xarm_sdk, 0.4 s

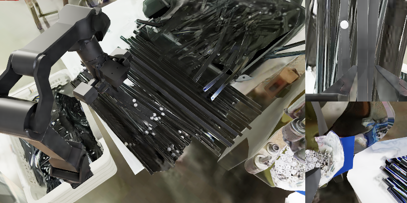R 354 -226 276, 75 1 -66, 1 -100 -1, 86. L 213 340 103, 7 -35 -93, -96 -29 3, 14. Camera 98 11 713, 27 34 -90, 79 -61 0
right.set_servo_cartesian([353.6, -225.8, 275.7, -179.3, -49.0, 0.0])
right.set_gripper_position(850)
left.set_servo_cartesian([213.3, 339.6, 103.2, 178.0, -20.8, -72.4])
left.set_gripper_position(139)

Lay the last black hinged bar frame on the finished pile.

right.set_servo_cartesian([353.5, -225.8, 275.5, -179.3, -49.1, 0.0])
left.set_servo_cartesian([213.0, 339.1, 95.6, 178.2, -20.7, -72.7])
left.set_gripper_position(0)
